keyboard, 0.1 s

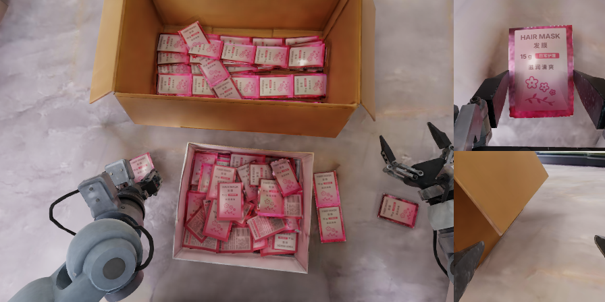R 348 584 125, -25 25 94, 97 -2 26, 101. L -229 648 32, -16 90 41, 93 0 37, 59. Camera 713, -4 99 14, 100 4 0

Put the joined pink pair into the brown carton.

L> d1 r1 s1 x9
